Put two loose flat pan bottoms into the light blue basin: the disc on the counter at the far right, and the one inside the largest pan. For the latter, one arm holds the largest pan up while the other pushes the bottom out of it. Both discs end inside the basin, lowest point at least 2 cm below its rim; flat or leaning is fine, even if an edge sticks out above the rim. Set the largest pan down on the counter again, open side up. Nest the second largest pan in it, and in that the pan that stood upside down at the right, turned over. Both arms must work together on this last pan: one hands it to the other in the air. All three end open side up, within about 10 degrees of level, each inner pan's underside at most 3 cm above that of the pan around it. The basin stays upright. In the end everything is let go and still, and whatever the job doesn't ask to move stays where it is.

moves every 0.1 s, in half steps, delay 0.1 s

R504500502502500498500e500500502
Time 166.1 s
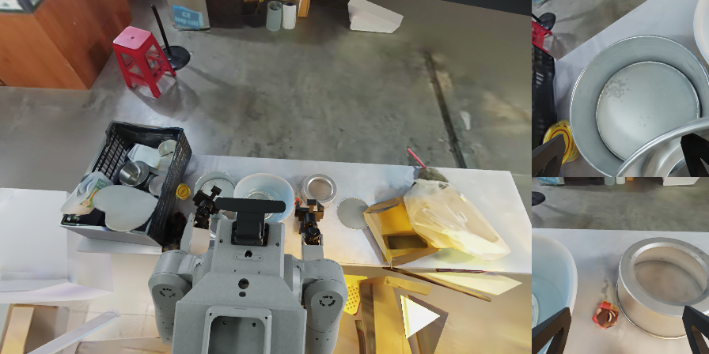C562 R554826390503539592600499497089e544811232 L434824398504562578584540464089e422816250

R518500505504500492500e506502504 L500496502
R535498510505498482500e508504508 L500496502
R555496519509498472500e513506515
R567492525512496465500e517508519
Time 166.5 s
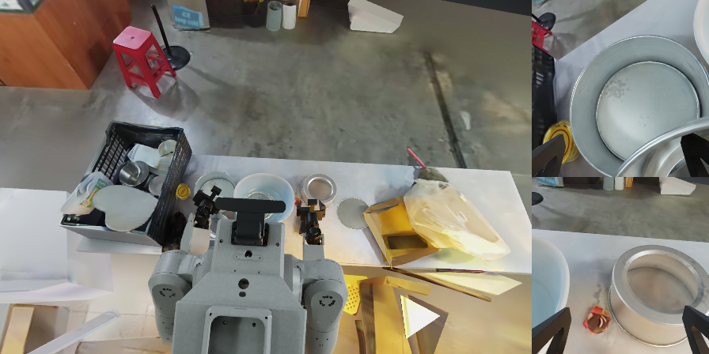C562 R558824392505535594600490498089e544812233 L434824398504562578584540464089e422816250

R571492527512492459500e519510523
R579494526510490451500e523510527
R581498524507486448500e523512529
R579504524503484444500e526512531
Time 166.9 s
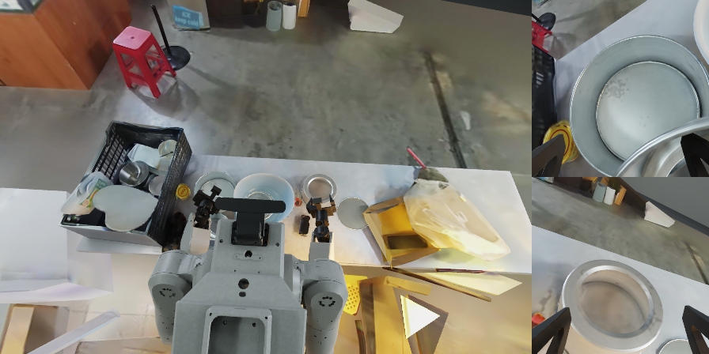C562 R572822397508525597592460503089e547814237 L434824398504562578584540464089e422816250

R583512520499482442500e526512533
R581522514493480442500e528510533
R586532508487482441500e528510533
R586542502479480443500e528508533
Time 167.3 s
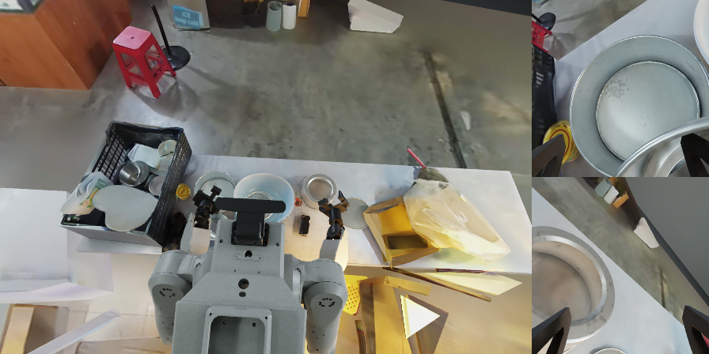C562 R587825400504524597566427515089e551816244 L434824398504562578584540464089e422816250

R588550494475482447500e526508533
R592548488474484449500e526506531
R587552482472486455500e523506527
R585550476470488461500e521504525
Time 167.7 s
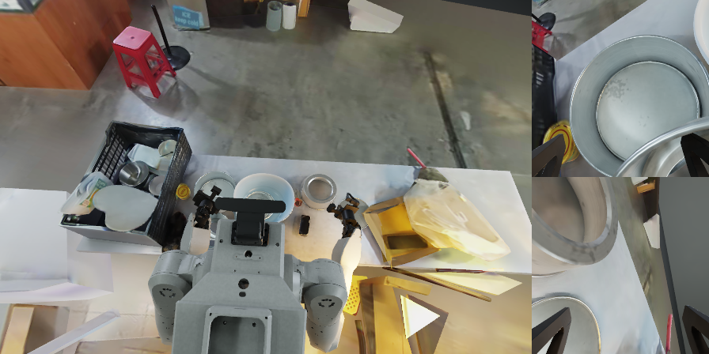C562 R604835398503540592531413537089e555817249 L434824398504562578584540464089e422816250

R579544474472492467500e519504521
R567534477477494475500e517502517
R549526482483496483500e513502511
R531514488489498488500e508500508
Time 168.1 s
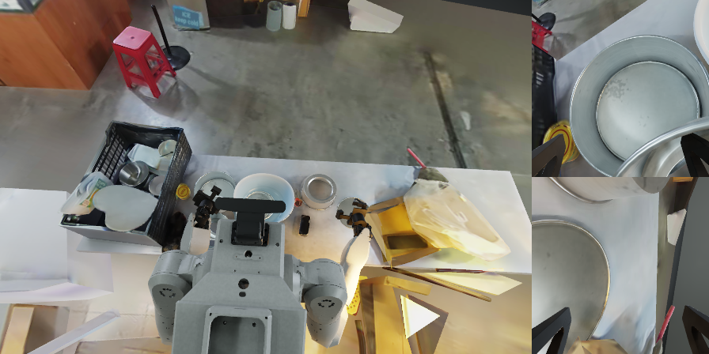C562 R618844393508555583510417554089e558818253 L434824398504562578584540464089e422816250

R516506493496500494500e506500502
R508500498
R506500500
R506500500
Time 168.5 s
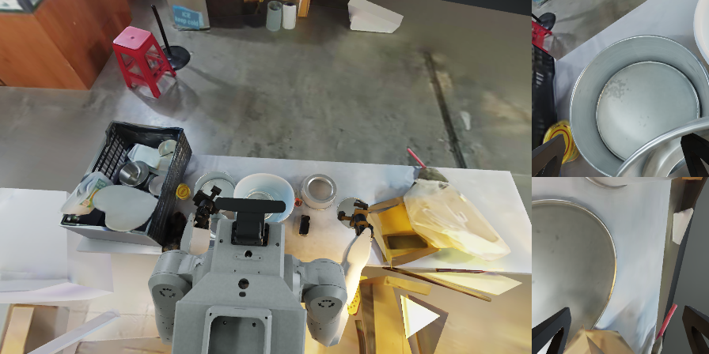C562 R620845392510558581507418557089e558818254 L434824398504562578584540464089e422816250

R508500498
R508500498
R506500500
R504502498
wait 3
R501514526
R502530550
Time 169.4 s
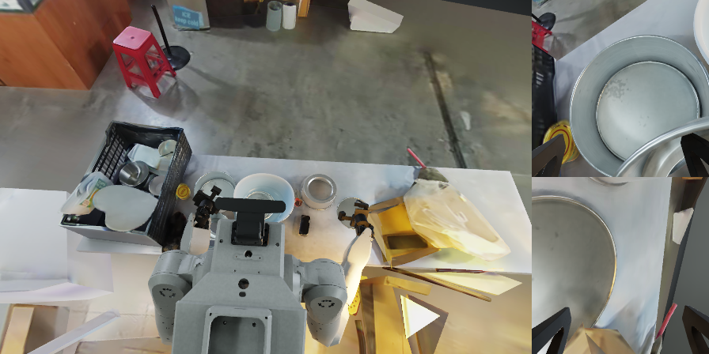C562 R621846392510558581507418557089e559818255 L434824398504562578584540464089e422816250

R501538568
R500530574 Le538504498
R502532544 Le548504498
R503536518
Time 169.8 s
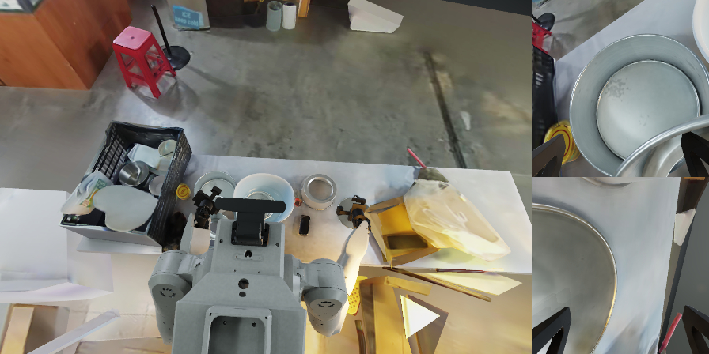C562 R621853403510558581507418557089e561820264 L434824398503562578584541464089e423816250

R500542502
R500552494
R491534470 L491480486e540500490
R481532443492500502500 L489458473e541496482
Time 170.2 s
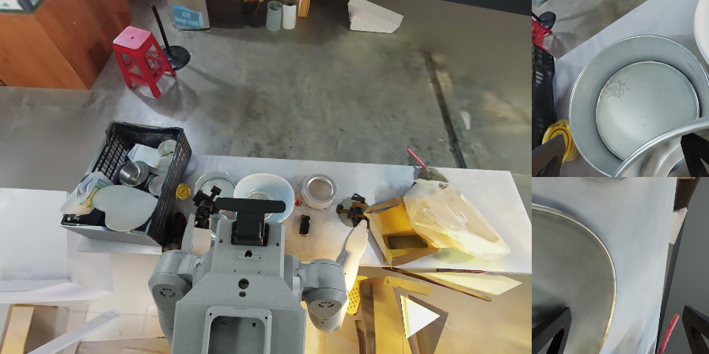C562 R622856406510554584506416553089e561820265 L434824397504562578584540463089e427816250

R476530421492500502500 L485434477500500502500
R474530415492500502500 L491432484498508504500
R472530415492498502500 L490452510497518518461e450508542
R470530417492498502500 L495472530495524524461e447512563
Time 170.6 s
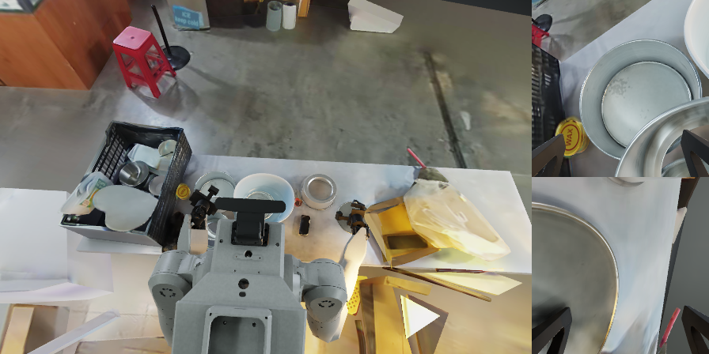C562 R620856395511553584506415553088e558819256 L433813393506564577581541459082e425816250

R472530417492500502500 L502486540493526524475
R474528417492500502500 L506492538491530524500
R472528417492500502500 L500492538491530528500e442504575
R474530417490500502500 L498490540491530530500e462504578
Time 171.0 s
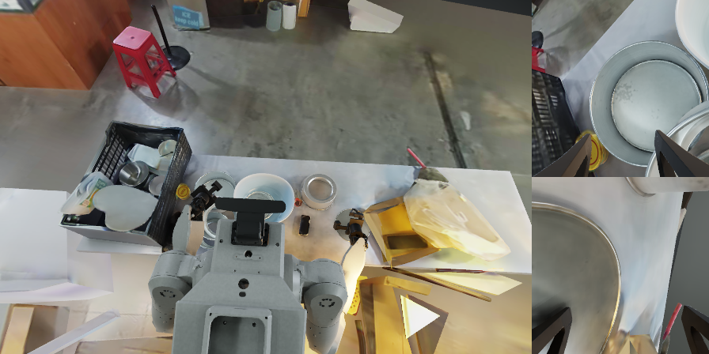C562 R616856383511553584506415553088e554816245 L433811399510570571565550442049e412817262

R472528417490500502500 L506486542493526526500
R474528417492500502500 L512490537493530524500
R474528415492500502500 L496490538493528528500e456492574
R474528415490500502500 L494490538493526526500e470492574
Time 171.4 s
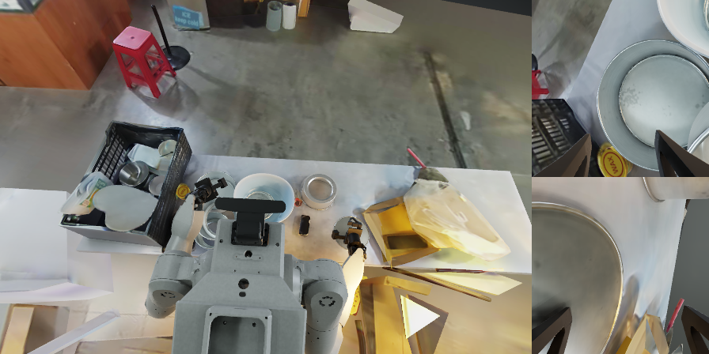C562 R612856371511553584506415552088e549812234 L436810405512576564541555427049e402816277

R474528415490500502500e487462431 L504488540493526524500
R474528417492500502500e489460430 L510490536491530524500
R476528415490500502500 L496488540493528526500
R478528415488500503500 L496486542493526526500
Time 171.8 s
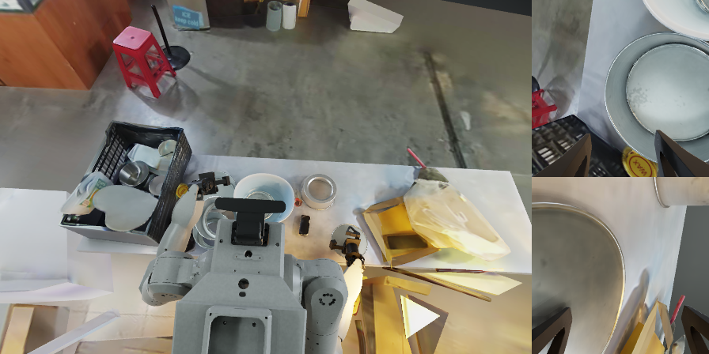C562 R608856359510553584506415552088e546806222 L438810412511581557516555418049e394813291

R476528415490502502500 L500494540489524525500
R476526413492500502500 L502500542487524523500e460462584
R479528429490500502500 L500508546483520519487e464460588
R485528443490500502500 L496514548479518517487
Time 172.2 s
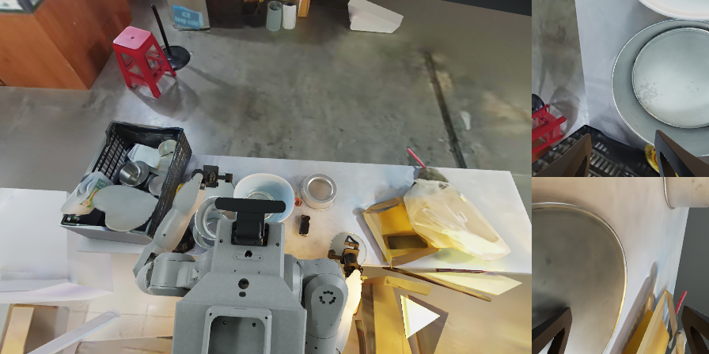C562 R605856347510552585506415552088e542800213 L440811418508587548492548413046e387807306

R490502464490500500460 L497524554477514515493
R491476474490500500460 L507534552473514511500
R498476460502496502460 L514538543472510507500e502466580
R505488446514492501476 L514530539476506503500e498462574
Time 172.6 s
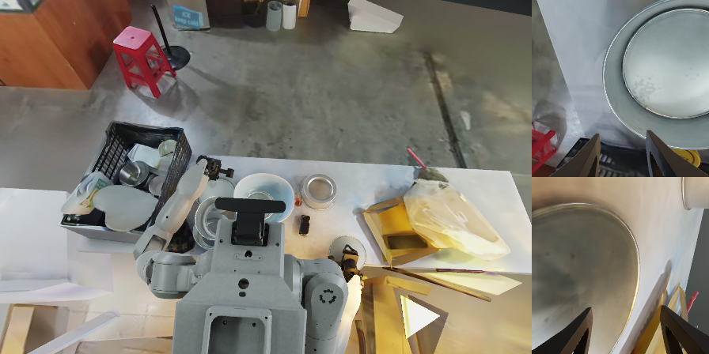C562 R604855340509556582506417556046e540795208 L440818426504595530478530407035e386802321

R510522415510490500492 L500524540478504505500
R507530430502494500500 L490510535488500505500
R505518438504494500500e483482483 L501518530488502505500e502472546
R505510440512490499500e483484485 L517530523482506503500e505468554
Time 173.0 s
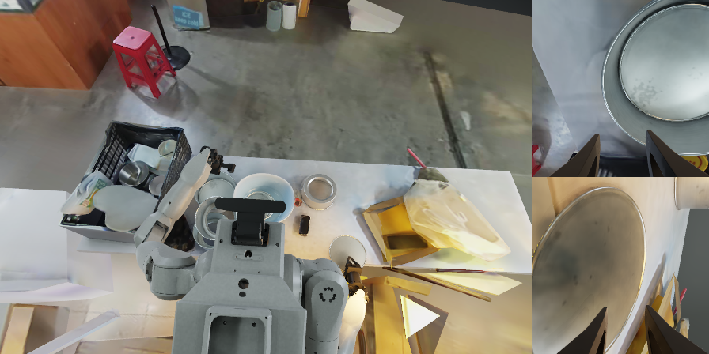C562 R606857327505550586503414550030e540789201 L440824433502598517475517405035e386796333

R507512434514492501500 L508538532478506505500
R503524442504494502500 L494512538488500505500
R503518446502494502500 L504510532492500502500
R506508458506494500500 L513520521492502500500e504476534
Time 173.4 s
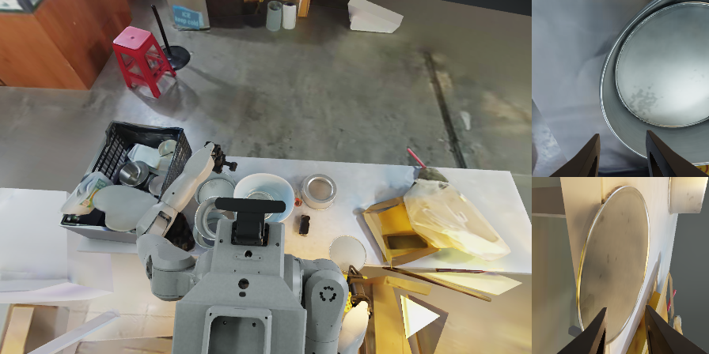C562 R606858317500543590501410543030e539786199 L440830437500600506473506404035e388792340

R506506464506496500500e500492492 L515530515492502500500e496472532
R502510468504496500500e496496496 L501520516494500502500
R501508474 L487502527
R499508480502498502500 L497502520498500500500
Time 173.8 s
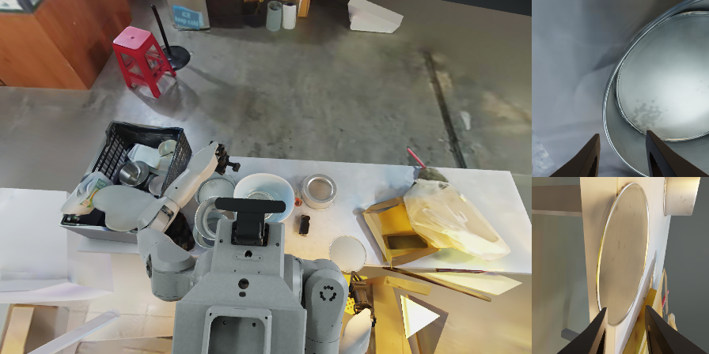C562 R608859311498538592498408538030e540784197 L442836439500600500471500404035e389789345

R497504482 L504508510e495478520
R499506482502498502500 L508510508e493474522
R499504482502496500500 L503504512498502502500
R501506482 L495498520498500502500
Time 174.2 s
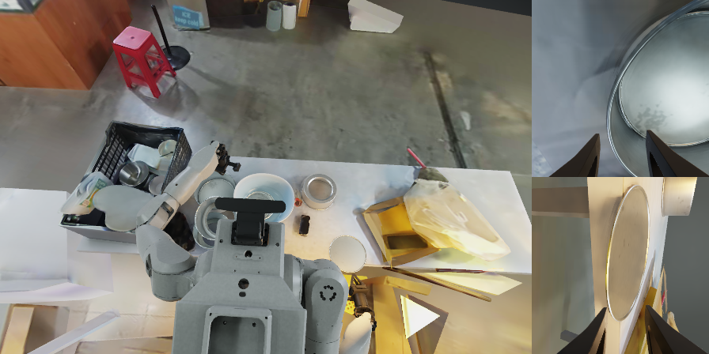C562 R608859308496536593499407536030e540783196 L443840440501600498470498405035e388786348

R499504486500498500500 L501500514
R498502492 L506498504e497486512
R498502498 L512498499e494486510
R496500500e492504504 L508492504
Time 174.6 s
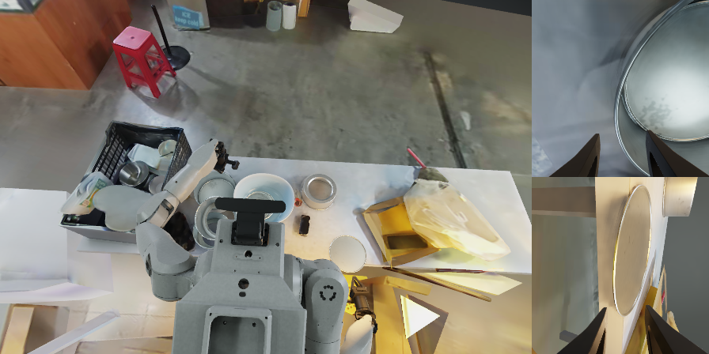C562 R609860306496536593498407536030e541782196 L442841442500600497471497404035e388784350

L498488510
L500492506
L504498500
hold
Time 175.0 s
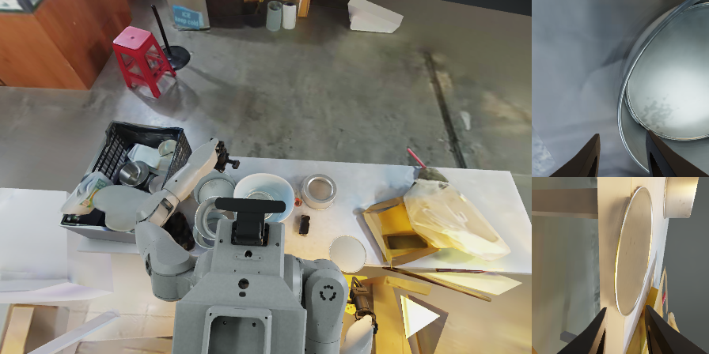C562 R609860306495536593498407536030e541782196 L442839443500600498471498404035e387783350

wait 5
R498510506516500501500
R497518514530500503500
R497536520532500502500 L496530500
R499530528534500500500 L492560500e498500498
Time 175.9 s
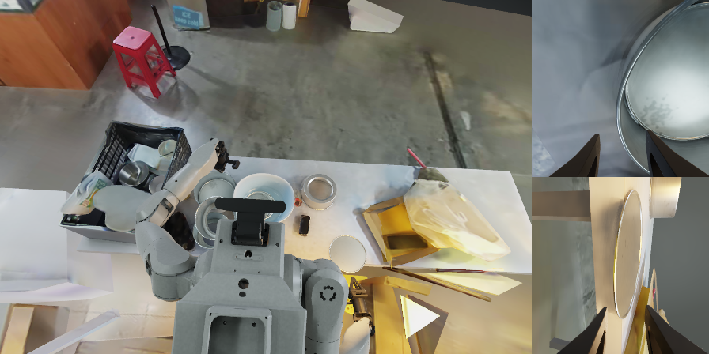C562 R607862306495523597500403523030e542785198 L442839443500600498471498404035e388783350

R507514522522500499500 L494552498e496496500
R506506534506500500500 L496544492
R500498548 L496536504
R499498556 L498546506
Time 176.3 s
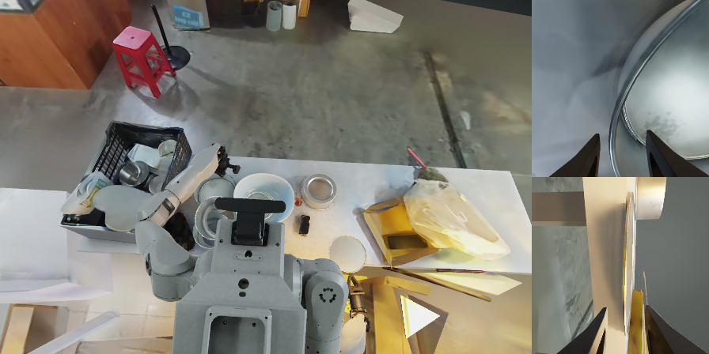C562 R607865311495511599500401511030e544791204 L441850442499600497470497405035e388784350

R499498558 L502556500
R500494544 L508538494
R501494520 L506520492
R502498502502500498470 L504504498500500500465
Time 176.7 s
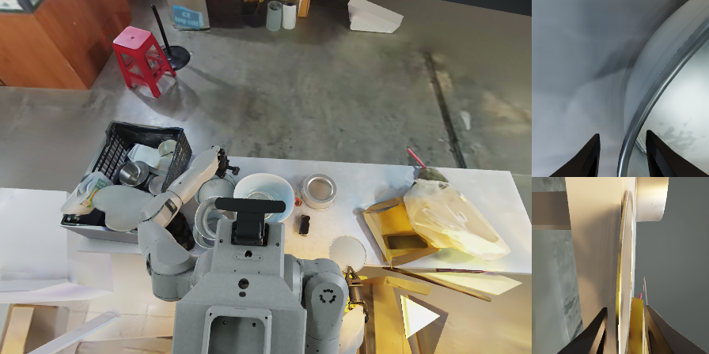C562 R606865320494510599500401510030e545795207 L440857443500600498471498404035e390786350

R502500496500500498470 L502502500500500500465
R502500498500500500484 L502500502500500500479
L504500500
L504498500
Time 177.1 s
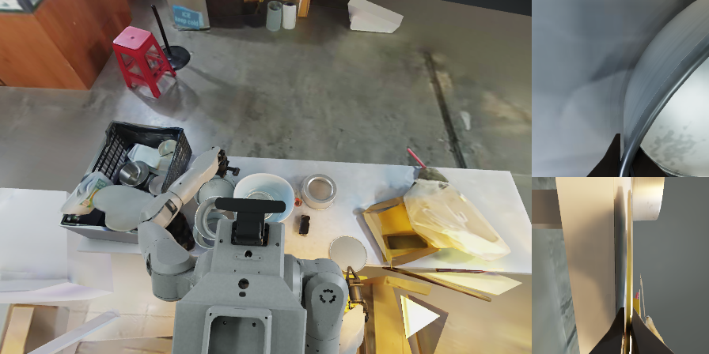C562 R607864320495509599500400509003e545795207 L441857443499600498471498404004e390786349

hold
R500482502 L500486500
R500460502 L500472500
R491446518498496498497 L499474516
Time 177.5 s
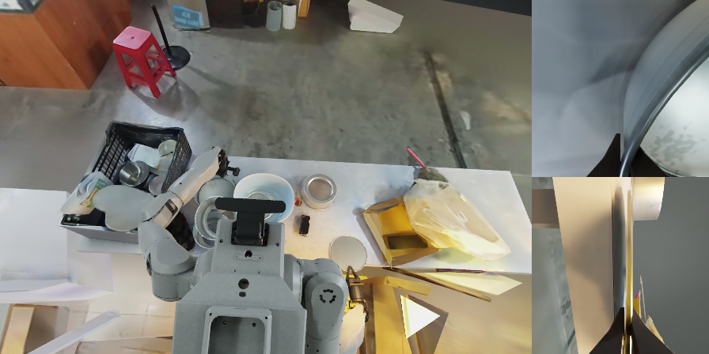C562 R607863321494511599500401511003e545794207 L441857442499600497471497404004e390786350

R484440537498494500497 L496480536e505478526
R480444545500492502497 L494486540e509478528
R480440549502492502497 L496484542
R483438553500492500497 L504488540
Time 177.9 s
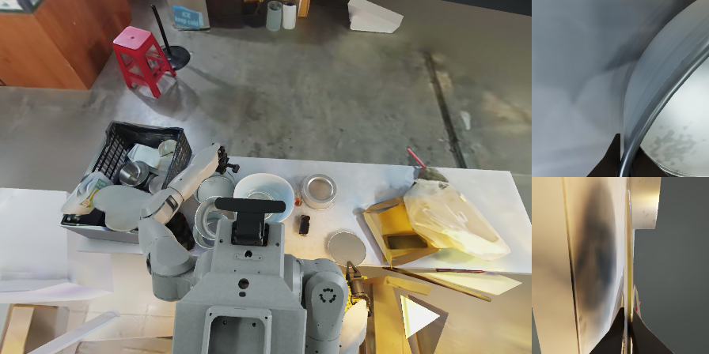C562 R604855326490517598499401517003e544792205 L440855447499600497471497404004e392783353

R483436555500492500497e522494495 L506490538
R475422557502490500497e528490491 L504468534
R467412558498486498497 L500446532
R463398554498484498497 L501410526
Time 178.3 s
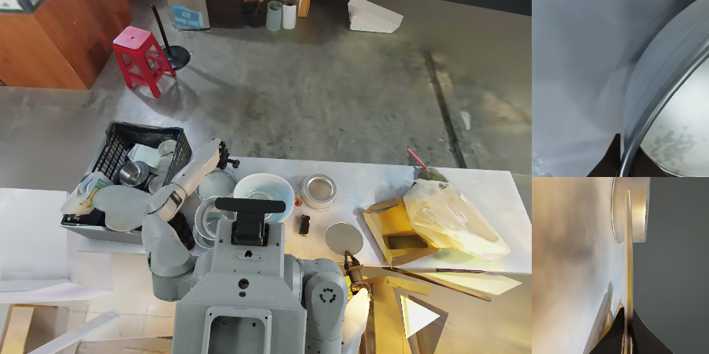C562 R600844336484521597497402521003e547792204 L440852452499600497471496404004e395781357

R458396548498484498497 L499384522
R462406542498486498497 L501370516
R466414538498486500497 L489370519e459440522
R477442523500490500497 L487402515e463444520
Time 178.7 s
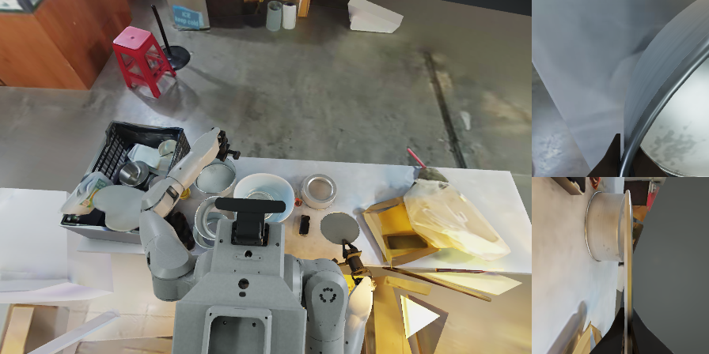C562 R593827345476526593494403525003e551790203 L442833455500600496470496405004e393775361

R489464513504494500497 L487428513
R494482506 L492452508
R494488504 L496470500
R496486504 L498476500e482472507
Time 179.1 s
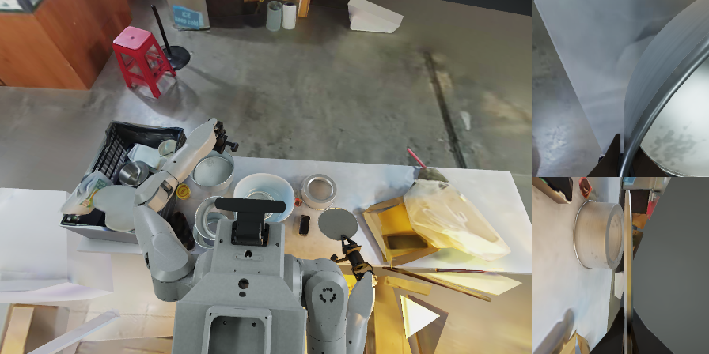C562 R591822347472527592492404526003e554790203 L441820457499600498470497405004e388767364

R496484504 L496476500e478466507
R496486504 L490472508
R496488504 L491470512
R496490502 L494476506
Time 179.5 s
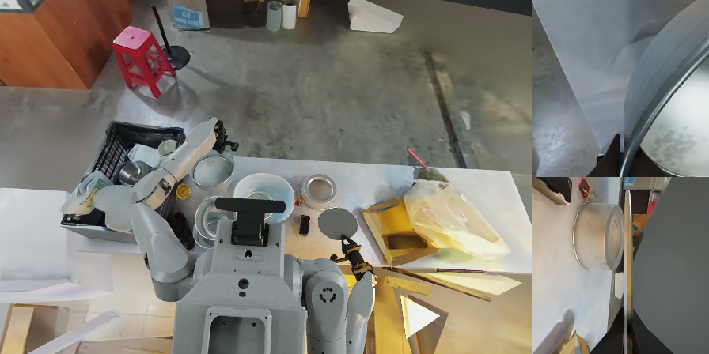C562 R591822347472527592492404526003e554790203 L441818456499600497470497405004e386763365

R496490502e506496498 L496480502e482470507
R498490502e508496498 L496478502e480464507
L490474508
L490476510
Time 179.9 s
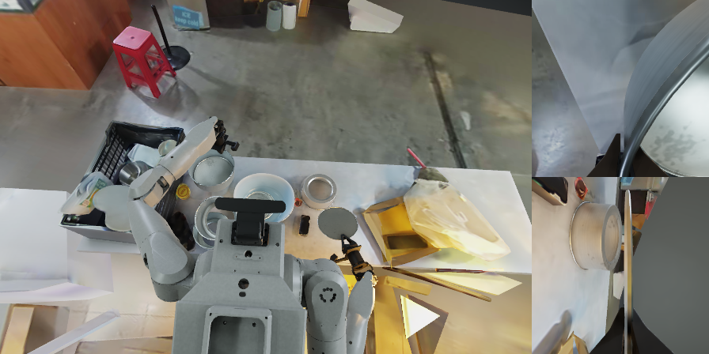C562 R591820347472526592493403525003e554790203 L442816456499600496470496405004e385760366

L494488504
L496496500
L496496500
L498498500
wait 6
R481490521496494498497
R462480542494490498497
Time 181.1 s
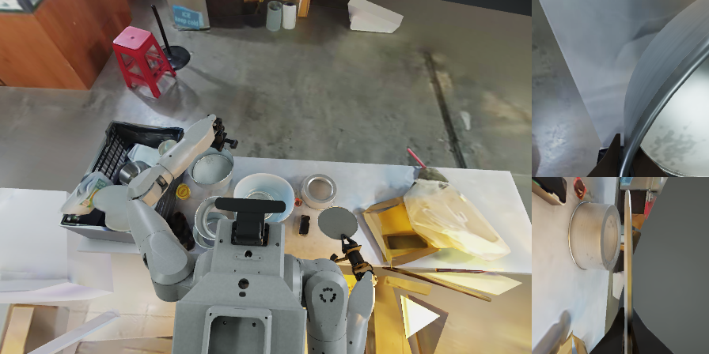C562 R590820348472526592493403525003e555790203 L441814457499600497470497405004e384759366

R451468556496488496497
R472472541500494498497
R472474539498492496497
R464480544494490496497
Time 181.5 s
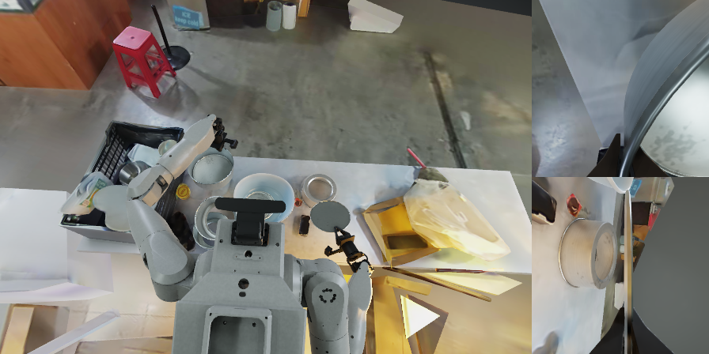C562 R582816356466530589490404528003e560792207 L441814457499600497470497405004e384759366

R450474552494486496497
R470472540502492498497
R470476536502490496497
R458486538496488494497
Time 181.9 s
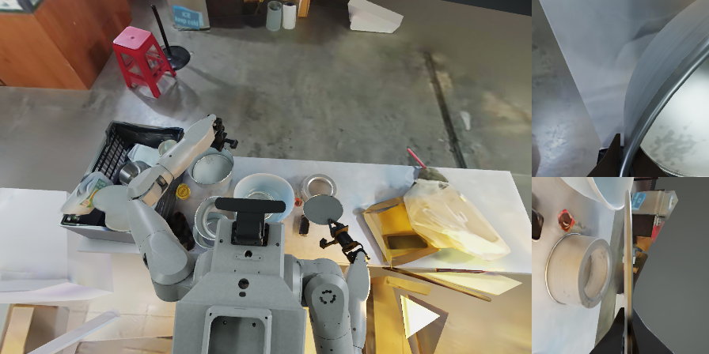C562 R575812363461533586486405530003e566796212 L441814457499600497470497405004e384759366

R442488543494484494497
R440472549500482494497
R440476547498480494497e565514553
R438486541496480492497e571510557
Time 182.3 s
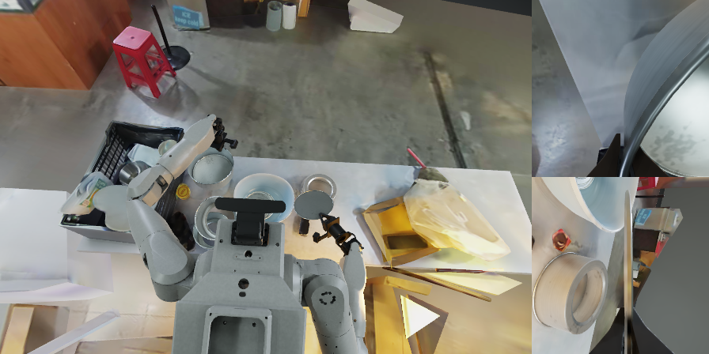C562 R563811370453538580480408532003e572799219 L441814457499600497470497405004e384759366

R465490526498486494497
R467488526500488494497
R451492530498484494497
R432494533496478492497e553514569
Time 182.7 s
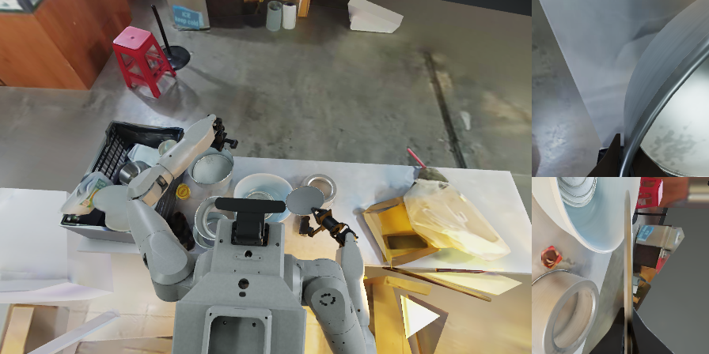C562 R554810375446542573474409533003e582801228 L441814457499600497470497405004e384759366

R463482532502486494497e549506554
R471486531500488492497
R456492532496484492497
R430494533494478494497
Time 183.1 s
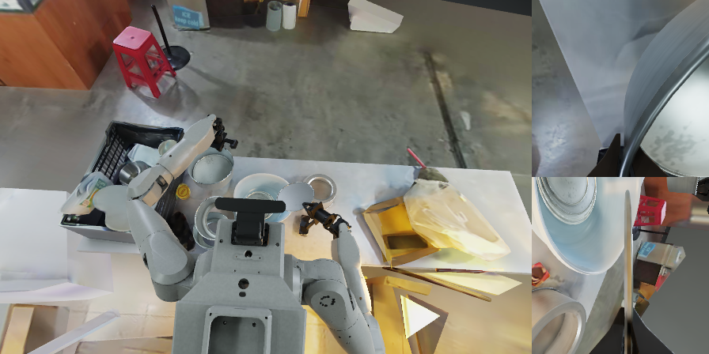C562 R543808380440546565467411532003e590803238 L441814457499600497470497405004e384759366

R464482534502488496497
R472482535502488494497
R454492532498484492497e526508577
R434498533496478492497e525510595
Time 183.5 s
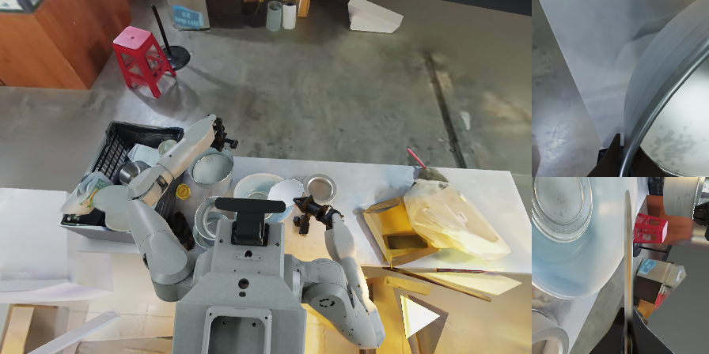C562 R533807385434549557461413530003e593806251 L441814457499600497470497405004e384759366

R468482536502488496497
R472480537502490494497
R452490534498484492497
R432496535494478492497
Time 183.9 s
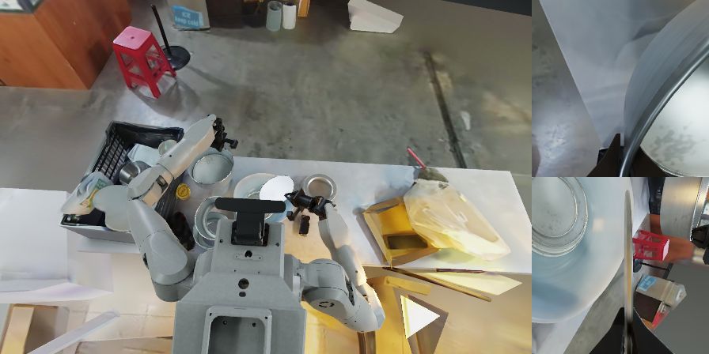C562 R523806389430553548454415527003e596807265 L441814457499600497470497405004e384759366

R464480538502488496497
R464486540502488496497e502500576
R448506535498482494497e498500584
R449518526494482494497
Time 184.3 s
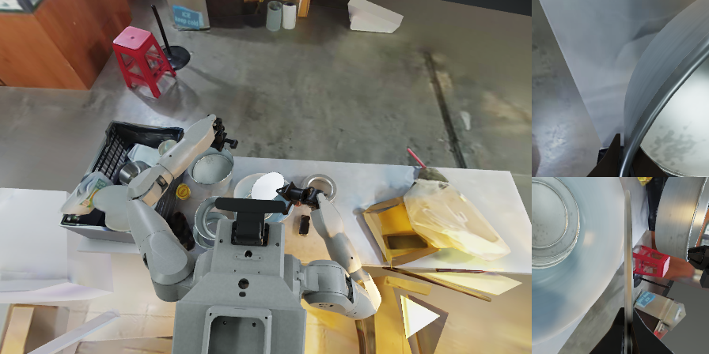C562 R512805394427556539449417524003e596809279 L441814457499600497470497405004e384759366

R472522533500486494497
R477540529502486494497
R477548515498488496497e506494532
R488554509496492498497e515490521
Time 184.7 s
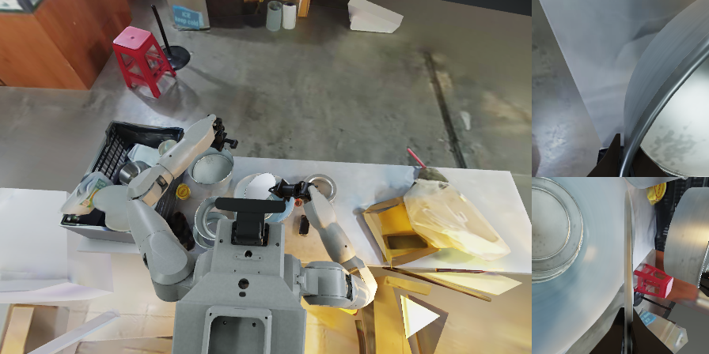C562 R505812399425559530444420519003e594809289 L441814457499600497470497405004e384759366

R500560508498492496497
R509572514500494494497
R502546510e517488513
R492544502498496498497e521486515
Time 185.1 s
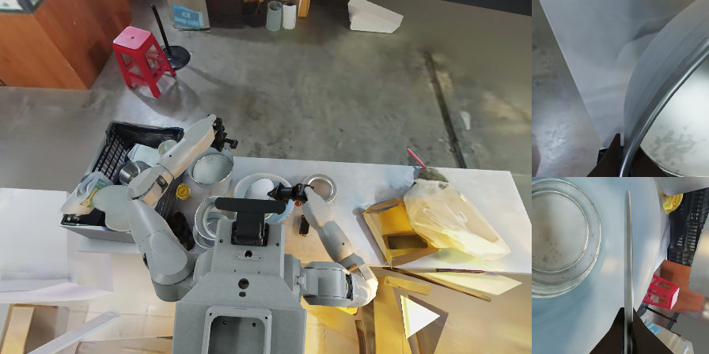C562 R504825399425561525442421519003e595808291 L441814457499600497470497405004e384759366

R492546506
R507554520
R496558508e505496512
R486528501500498500515e517488519
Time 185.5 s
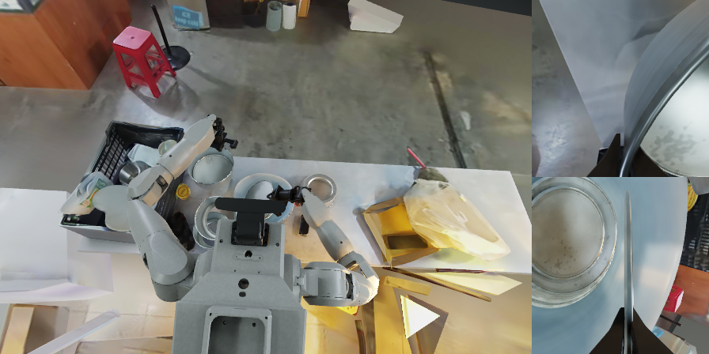C562 R503835400425562524441422518003e597807293 L441814457499600497470497405004e384759366

R496508502500498494515
R519500519497502480528
R519514513492502466518
R510526504492500462524e506486550
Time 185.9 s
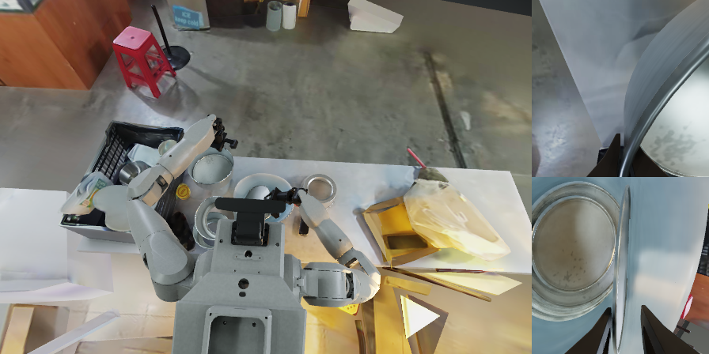C562 R503840399431569521434428521028e599805296 L441814457499600497470497405004e384759366

R506528502490498464515e500488550
R508528508490498464518
R513528517492500462511
R507530514492500462513
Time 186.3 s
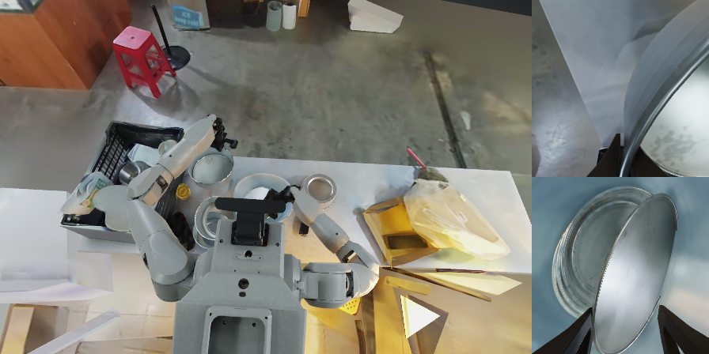C562 R505847398451586514418449525053e598804304 L441814457499600497470497405004e384759366

R496530506490500464507
R498516508493500470520
R501504512495500478517
R499458512499500488505
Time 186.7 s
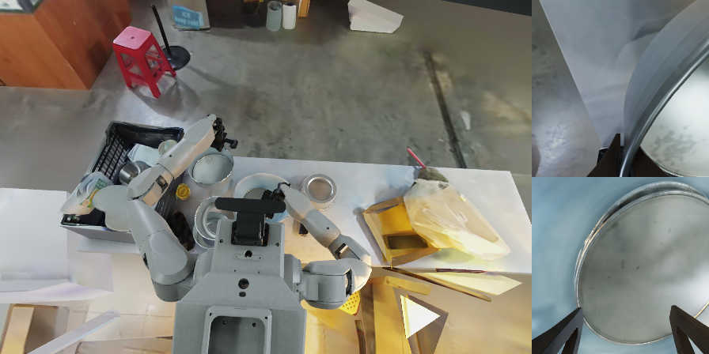C562 R505853398472596507408471527073e592805312 L441814457499600497470497405004e384759366

R494416510
R495398512504500504472
R499400514506500510475
R512422507509500516487
